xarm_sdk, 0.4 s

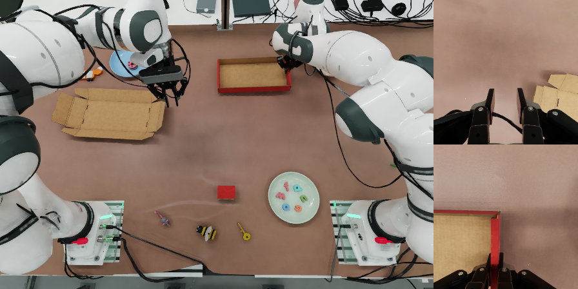R 665 -294 42, -1 -3 -100, 1 -100 3, 10. L 397 199 225, -43 -4 -90, -14 99 2, 30. Camera -12 26 938, 33 2 -94, -1 -100 -2
right.set_servo_cartesian([665.1, -294.4, 42.2, 178.4, 0.8, 0.8])
right.set_gripper_position(93)
left.set_servo_cartesian([396.9, 199.4, 224.6, 178.7, -25.3, -171.5])
left.set_gripper_position(287)

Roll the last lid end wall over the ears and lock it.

right.set_servo_cartesian([671.2, -274.9, 29.2, 179.6, 0.4, 1.7])
right.set_gripper_position(0)
left.set_servo_cartesian([398.6, 199.4, 222.5, 178.8, -25.3, -171.5])
left.set_gripper_position(289)
